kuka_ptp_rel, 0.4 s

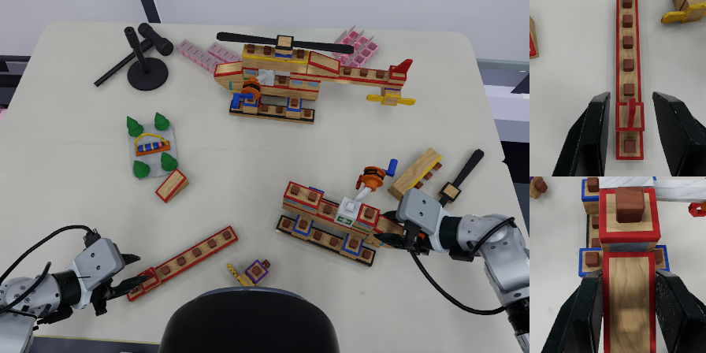R joints -3 -85 4 -10 46 17 57, 245 -204 103, 28 66 -69, 92 -40 0, 31. L joints 42 66 39 -36 -38 25 -55, 170 203 98, 38 -60 -71, -85 -52 -1, 31. Camera 63 -5 700, 42 1 -91, 1 -100 0

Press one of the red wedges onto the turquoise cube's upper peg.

R: PTP_REL {A1 0.18, A2 -0.06, A3 -0.21, A4 -0.10, A5 0.09, A6 -0.10, A7 0.03}
R: GRIP(0.0)
L: GRIP(29.8)
